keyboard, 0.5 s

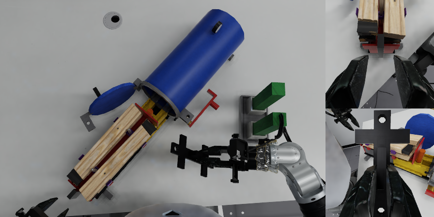R 85 658 47, -96 26 5, 10 19 98, 10. L -232 697 -63, 47 69 55, 76 0 -65, 32. Camera 839, 0 97 23, 100 0 0

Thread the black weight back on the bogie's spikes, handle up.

R> a56 r13 w9 i5 q20 l1 x10
